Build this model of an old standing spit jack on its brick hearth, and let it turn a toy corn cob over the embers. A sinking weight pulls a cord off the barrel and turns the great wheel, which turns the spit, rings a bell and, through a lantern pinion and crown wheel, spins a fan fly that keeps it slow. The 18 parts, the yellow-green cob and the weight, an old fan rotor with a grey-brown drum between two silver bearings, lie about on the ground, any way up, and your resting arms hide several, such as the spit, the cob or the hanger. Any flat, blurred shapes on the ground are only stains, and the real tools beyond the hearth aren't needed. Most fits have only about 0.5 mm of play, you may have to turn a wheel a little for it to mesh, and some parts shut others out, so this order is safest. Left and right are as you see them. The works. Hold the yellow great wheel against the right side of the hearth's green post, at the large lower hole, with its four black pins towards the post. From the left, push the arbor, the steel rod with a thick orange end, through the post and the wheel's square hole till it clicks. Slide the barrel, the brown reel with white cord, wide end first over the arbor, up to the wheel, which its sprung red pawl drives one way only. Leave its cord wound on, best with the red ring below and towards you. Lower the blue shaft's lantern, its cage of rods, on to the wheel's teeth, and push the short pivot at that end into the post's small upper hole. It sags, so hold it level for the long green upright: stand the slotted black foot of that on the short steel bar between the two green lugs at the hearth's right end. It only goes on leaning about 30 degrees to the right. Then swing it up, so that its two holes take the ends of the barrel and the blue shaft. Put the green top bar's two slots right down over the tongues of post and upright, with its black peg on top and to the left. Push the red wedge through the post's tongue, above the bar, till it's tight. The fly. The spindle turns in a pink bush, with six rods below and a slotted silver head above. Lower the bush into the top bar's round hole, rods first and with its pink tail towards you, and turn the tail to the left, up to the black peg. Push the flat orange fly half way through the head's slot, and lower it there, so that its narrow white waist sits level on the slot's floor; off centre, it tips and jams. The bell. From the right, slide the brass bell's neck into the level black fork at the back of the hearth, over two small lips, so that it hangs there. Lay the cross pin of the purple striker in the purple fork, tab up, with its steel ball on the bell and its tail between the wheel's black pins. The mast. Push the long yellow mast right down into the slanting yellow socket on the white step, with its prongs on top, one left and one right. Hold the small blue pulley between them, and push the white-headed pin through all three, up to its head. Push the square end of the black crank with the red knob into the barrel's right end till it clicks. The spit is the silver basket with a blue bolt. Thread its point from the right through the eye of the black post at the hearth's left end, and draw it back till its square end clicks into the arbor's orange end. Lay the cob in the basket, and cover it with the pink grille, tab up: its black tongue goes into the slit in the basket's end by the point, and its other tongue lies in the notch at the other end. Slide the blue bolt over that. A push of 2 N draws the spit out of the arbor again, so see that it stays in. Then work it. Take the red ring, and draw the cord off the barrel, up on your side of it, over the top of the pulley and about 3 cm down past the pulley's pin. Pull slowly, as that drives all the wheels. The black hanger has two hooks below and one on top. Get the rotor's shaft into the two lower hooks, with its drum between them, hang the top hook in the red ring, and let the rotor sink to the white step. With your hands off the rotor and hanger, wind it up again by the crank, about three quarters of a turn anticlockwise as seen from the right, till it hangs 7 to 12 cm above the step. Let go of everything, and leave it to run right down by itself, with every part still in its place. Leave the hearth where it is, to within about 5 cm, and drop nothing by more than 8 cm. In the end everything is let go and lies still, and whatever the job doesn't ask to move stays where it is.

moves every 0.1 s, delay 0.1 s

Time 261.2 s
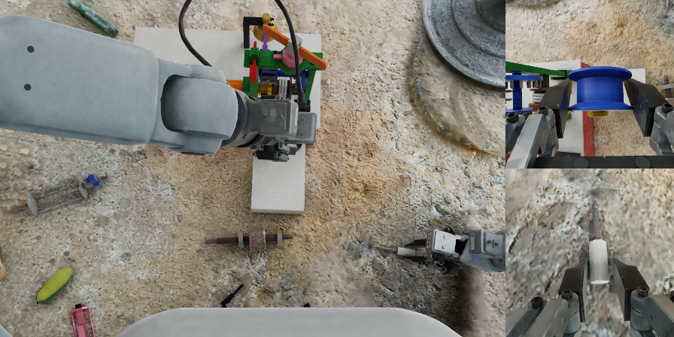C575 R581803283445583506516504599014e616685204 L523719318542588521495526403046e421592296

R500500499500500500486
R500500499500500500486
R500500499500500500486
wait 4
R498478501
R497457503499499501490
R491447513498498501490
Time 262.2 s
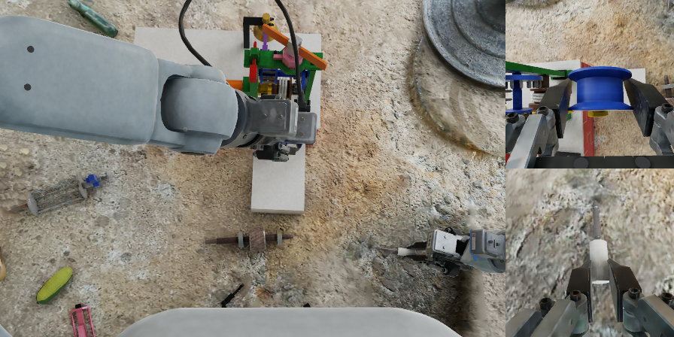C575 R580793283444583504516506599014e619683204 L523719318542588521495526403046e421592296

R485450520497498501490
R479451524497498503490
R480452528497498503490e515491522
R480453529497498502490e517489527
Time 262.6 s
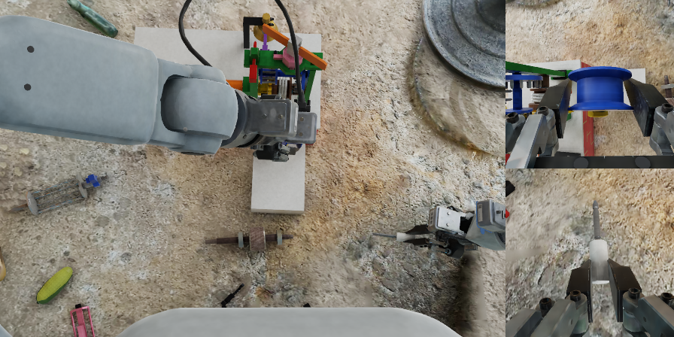C575 R573774291442581498514513598014e623679208 L523719318542588521495526403046e421592296

R479454526496496502490
R477454525496496502490
R479454528497498502490e513488534
R479453528496498503490e515484537
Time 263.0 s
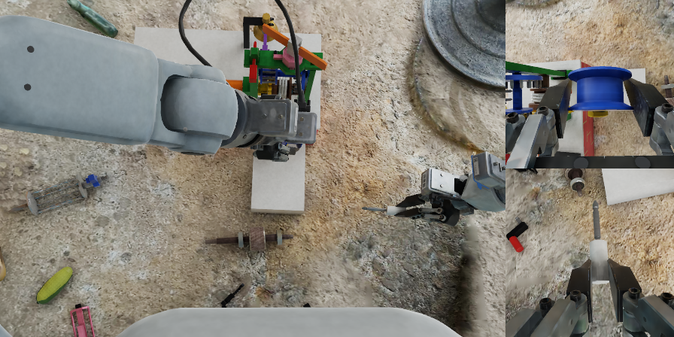C575 R564758298439579491511519597014e626677218 L523719318542588521495526403046e421592296

R481455526496497502490
R479455526496497502490
R478454526496498502490e505489539
R478453527496498502490e506484542
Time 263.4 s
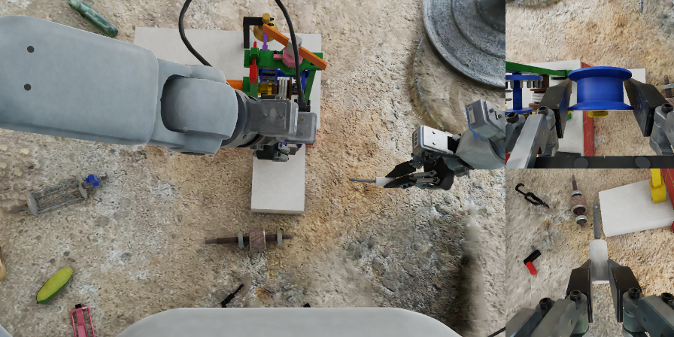C575 R555740307437576483507527596014e629673233 L523719318542588521495526403046e421592296

R482455526496497501490
R478458524496498502490
R475462523497498502490
R480478513
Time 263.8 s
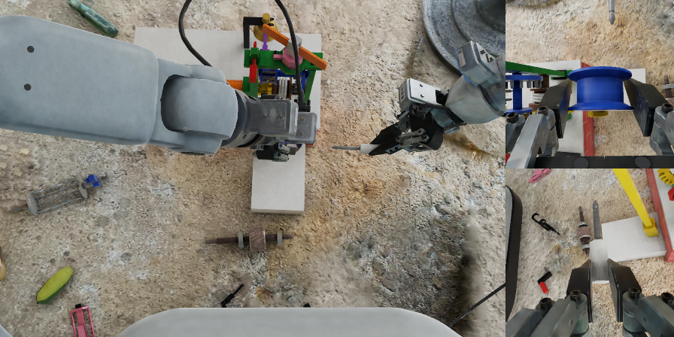C575 R546724316436573477504533594014e629668246 L523719318542588521495526403046e421592296

R487492506
R489499501e505487508
R490499501e507482508
R495499500
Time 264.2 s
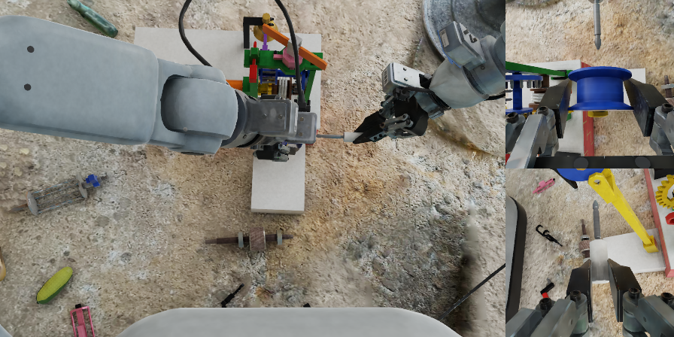C575 R541722317436573476503533594014e629665252 L523719318542588521495526403046e421592296

R494499500
R492498501
R493498501e505486507
R496499501e506485506
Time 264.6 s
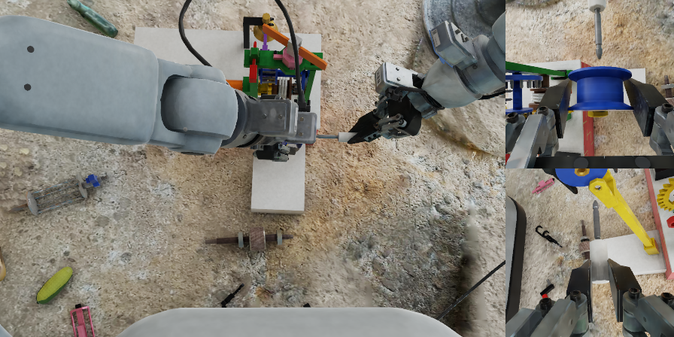C575 R538721317435572476503534594014e630662254 L523719318542588521495526403046e421592296

R502500501
hold
hold
hold
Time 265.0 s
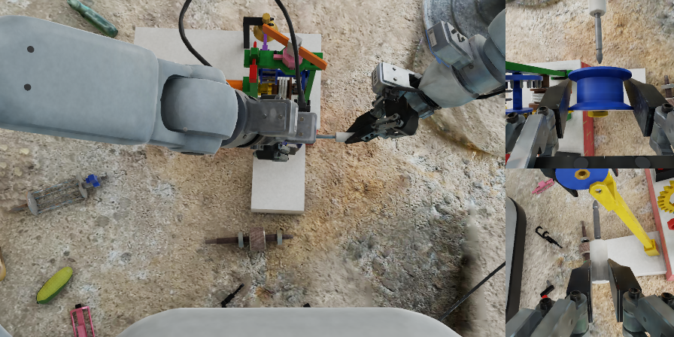C575 R539721317436573476503533594014e631659255 L523719318542588521495526403046e421592296

hold
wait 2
L500500499500500497490
L499500499499500495490
L499500499499500494490
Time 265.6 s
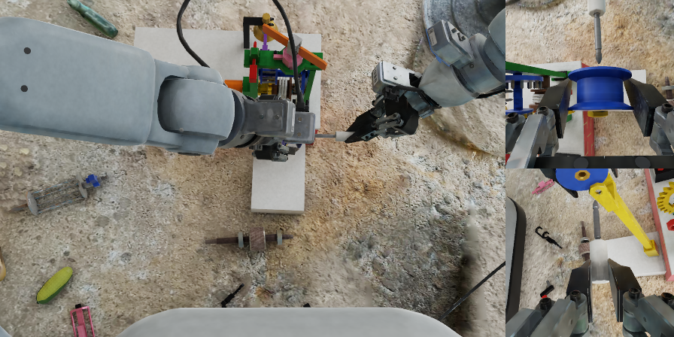C575 R539721317436573476503533594014e631659255 L523719318545587521496526403046e419593295

L499500499499501494490
L499501498499501494490
L499501499499501494490
L499501499499500494490
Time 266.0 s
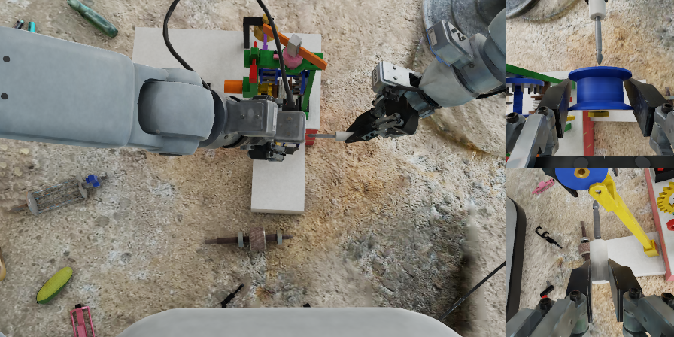C575 R539721317436573476503533594015e631659255 L523718318554582520497526403046e414596294

L498501500499500494490
L498502500500500497490
L498503501
L499504501
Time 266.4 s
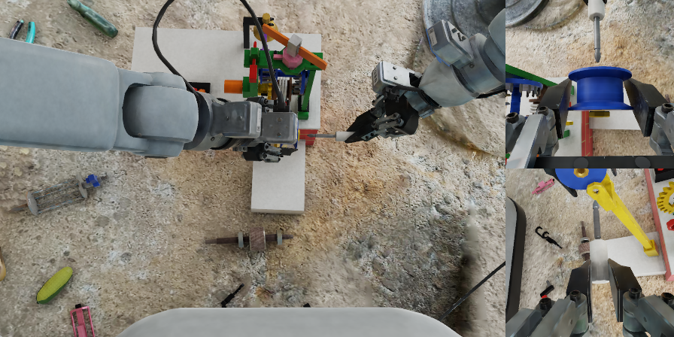C575 R539721317436573476503533594015e631659255 L523719318557579520498526403046e411598293

L499506501
L499507502
L500506503
L500506503e498508501
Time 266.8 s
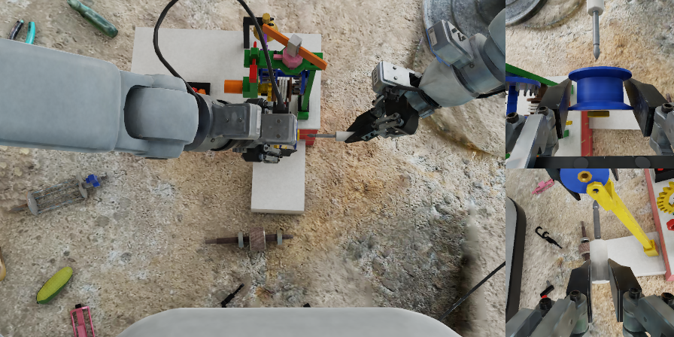C575 R539721317436573476503533594015e631659255 L523721318557580520497526403046e411599294

L500507503e498509501
L500507502
L500506502
L500506502
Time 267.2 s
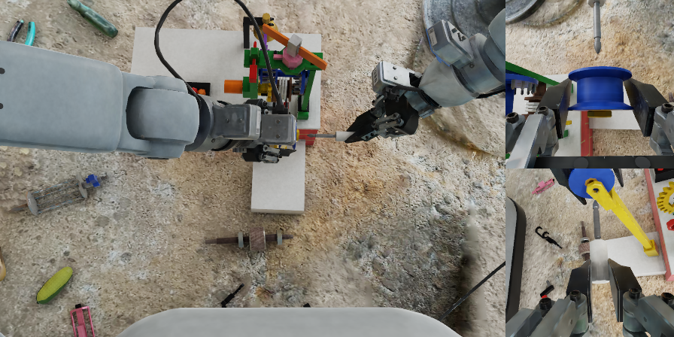C575 R539721317436573476503533594015e631659255 L523724319557580520497526403046e412602295

L500506503
L500504502
L500502501
hold
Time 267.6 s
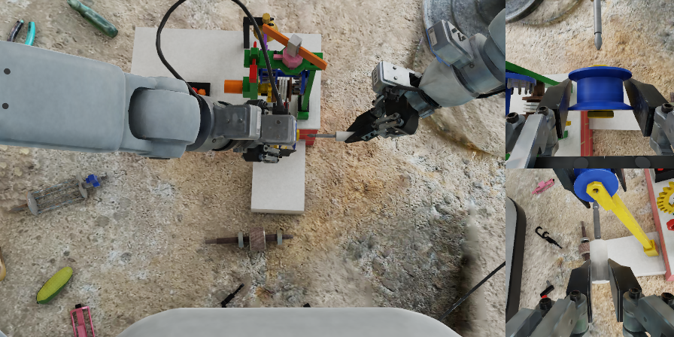C575 R539721317436573476503533594015e631659255 L523725319557580520498526403046e412603295

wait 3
R497500500499500501490
R494501500
R493501500
R492501500e503488506
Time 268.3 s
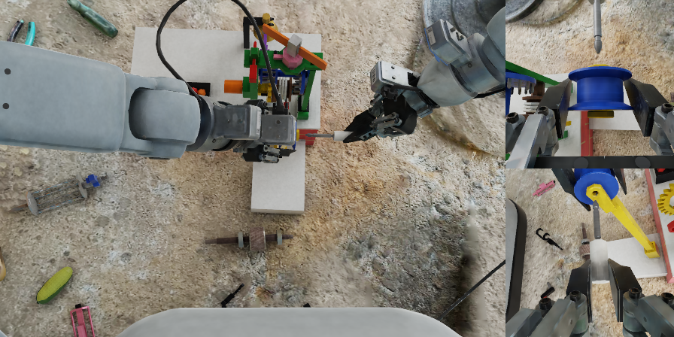C575 R536721317435572476503534594015e631658256 L523725319557580520498526403046e412603295

R492501500e504485507
R497501499
R495500499
R493500500
